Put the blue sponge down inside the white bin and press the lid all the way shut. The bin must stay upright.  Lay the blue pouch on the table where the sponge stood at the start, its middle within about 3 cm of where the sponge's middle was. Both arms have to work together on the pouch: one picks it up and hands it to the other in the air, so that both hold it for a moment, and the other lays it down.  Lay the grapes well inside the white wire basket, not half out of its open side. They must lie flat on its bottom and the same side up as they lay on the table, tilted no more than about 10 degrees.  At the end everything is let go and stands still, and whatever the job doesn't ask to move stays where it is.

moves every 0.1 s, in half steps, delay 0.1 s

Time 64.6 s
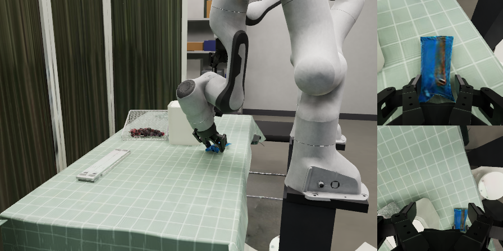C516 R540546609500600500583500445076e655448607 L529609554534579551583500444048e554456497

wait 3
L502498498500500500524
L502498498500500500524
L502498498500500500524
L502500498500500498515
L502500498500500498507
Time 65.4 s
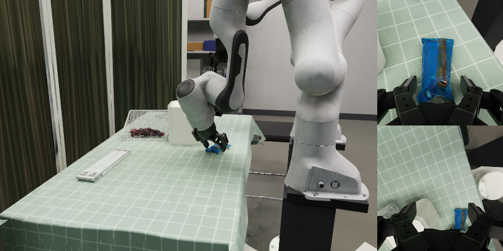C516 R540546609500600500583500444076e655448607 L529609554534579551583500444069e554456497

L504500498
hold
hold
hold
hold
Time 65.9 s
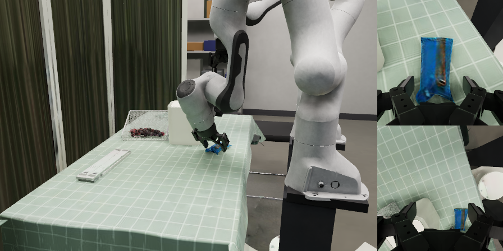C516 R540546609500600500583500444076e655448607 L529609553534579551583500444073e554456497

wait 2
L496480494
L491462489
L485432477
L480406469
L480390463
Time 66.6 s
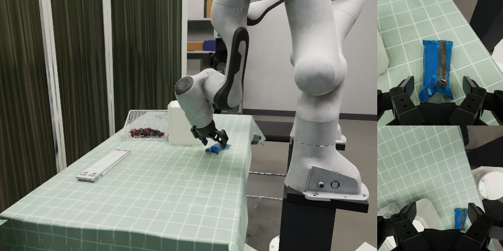C516 R540546609500600500583500444076e655448607 L528604552535579551583499444073e557454494

L479384459
L486400461
L490420465
L496452474
L501478482
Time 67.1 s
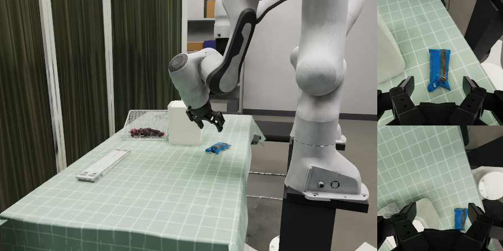C516 R540546609500600500583500444076e655448607 L524586548535578552583500444073e570446484

L503496488
L501504490
L500504492
L496502496
hold
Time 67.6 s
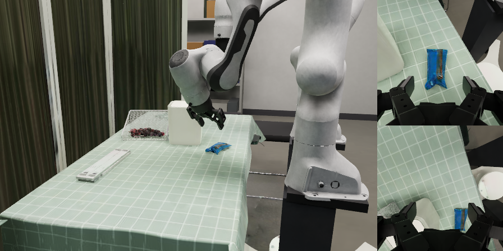C516 R540546609500600500583500444076e655448607 L524584546535579551583499444073e573445482

hold
L498500506
L500500506
L498500504
L496500504
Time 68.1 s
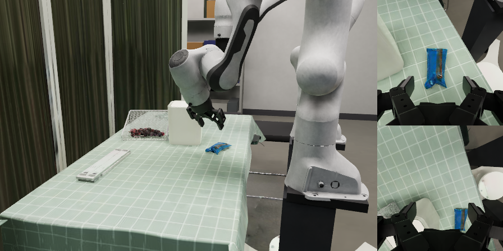C516 R540546609500600500583500444076e655448607 L524584545535579551583499444073e573445482

L496500502
L496500502
hold
hold
hold
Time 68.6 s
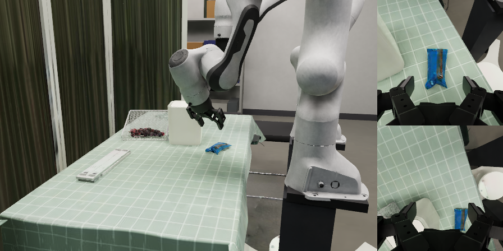C516 R540546609500600500583500444076e655448607 L524584546535579551583499444073e573445482

hold
hold
hold
hold
hold
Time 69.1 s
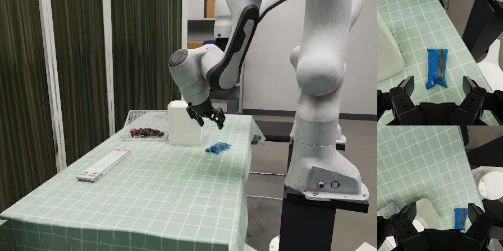C516 R540546609500600500583500444076e655448607 L524584546535579551583499444073e573445482

hold
hold
hold
hold
hold
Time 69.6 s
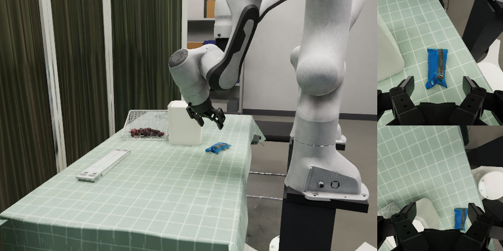C516 R540546609500600500583500444076e655448607 L524584546535579551583499444073e573445482

done
